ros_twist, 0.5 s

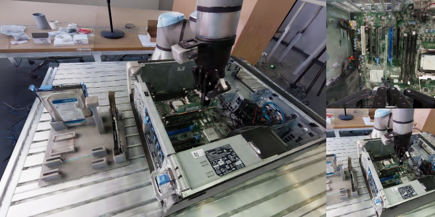R 458 -45 164, 13 18 -98, -99 -5 -14, 1. Camera 687 -272 416, -64 29 -72, 29 95 12

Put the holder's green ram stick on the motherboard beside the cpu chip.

twist: {linear: {x: -0.057, y: 0.127, z: -0.143}, angular: {x: 0.00, y: 0.00, z: 0.00}}
gripper: {position: 0.000}
